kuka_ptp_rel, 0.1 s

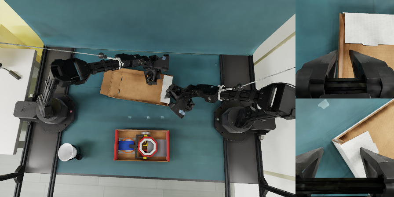R joints -20 -4 47 29 26 -101, 80 -137 56, -5 45 -89, 57 75 34, 63. L joints 28 36 -9 -28 37 49, 226 -75 41, -3 -54 -84, -100 5 1, 18. Camera -151 -23 1026, 24 1 -97, 5 -100 0

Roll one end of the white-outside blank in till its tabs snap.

R: PTP_REL {A1 -1.10, A2 0.50, A3 -0.68, A4 1.02, A5 1.64, A6 -5.29}
R: GRIP(58.7)
L: PTP_REL {A1 -0.06, A2 0.01, A3 0.08, A4 -0.02, A5 -0.10, A6 -0.01}
L: GRIP(18.1)
